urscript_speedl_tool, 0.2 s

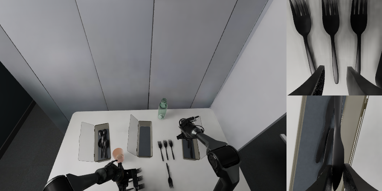R 324 867 429, 39 91 16, 91 -41 9, 14. L -99 927 187, 17 99 3, 26 -1 -97, 26. Camera 976, 0 73 68, 100 -1 0

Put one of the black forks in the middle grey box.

speedl(in_tool([0.000, 0.000, 0.000, 0.00, 0.00, 0.00]), a=5) # right
rq_move(255) # right
speedl(in_tool([0.002, 0.001, -0.001, 0.00, 0.01, -0.02]), a=5) # left
rq_move(181) # left
